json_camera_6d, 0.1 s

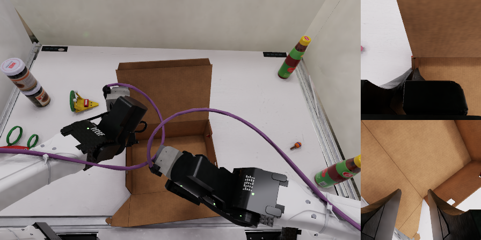R 24 153 581, -45 -1 89, 47 -85 23, 42. L -163 39 666, -11 -23 97, 99 -8 9, 5. Camera 702, 4 -51 -86
{"right": {"position": [0.024, 0.153, 0.581], "rotation": [-0.759, -0.523, -0.388, 0.470, -0.852, 0.229], "gripper": 0.042}, "left": {"position": [-0.163, 0.039, 0.666], "rotation": [-0.054, -0.969, -0.241, 0.993, -0.078, 0.089], "gripper": 0.005}}

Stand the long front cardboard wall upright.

{"right": {"position": [0.032, 0.198, 0.576], "rotation": [-0.844, -0.306, -0.440, 0.235, -0.949, 0.209], "gripper": 0.042}, "left": {"position": [-0.163, 0.039, 0.666], "rotation": [-0.055, -0.969, -0.241, 0.993, -0.078, 0.089], "gripper": 0.000}}
